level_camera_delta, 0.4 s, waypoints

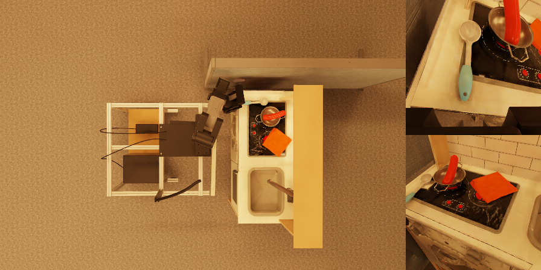R 212 2023 115, 71 69 -14, 11 -31 -95, 30. Camera 2009, 3 100 -1, 100 -3 0

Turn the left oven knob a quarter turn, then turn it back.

R502514501499501498502
